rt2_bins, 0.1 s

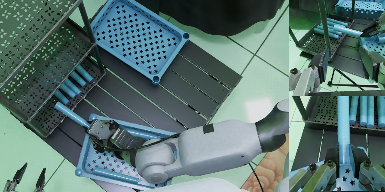R 331 149 88, 52 53 -68, 72 -69 1, 17. L 224 290 191, 79 -37 -50, -42 -91 0, 45. Camera 102 25 1334, 22 -4 -97, -19 -98 0

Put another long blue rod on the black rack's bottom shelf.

0 143 142 126 129 129 121 255 128 128 128 128 128 128 141
